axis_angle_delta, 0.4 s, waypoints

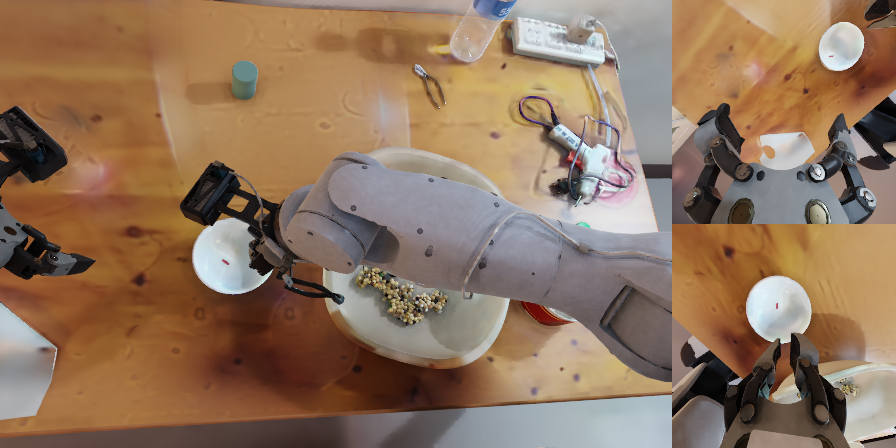R 397 152 100, 16 27 -95, 86 -51 0, 12. L 392 391 187, 42 -39 -82, -69 -73 0, 121. Camera 142 205 874, 34 -19 -92, -4 -98 18

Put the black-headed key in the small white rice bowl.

right position: 0.3 -9.8 2.9; rotation: -0.23 0.07 0.97 11.5; gripper: 1.3
left position: 0.0 0.0 0.0; rotation: 0.99 0.00 0.15 0.1
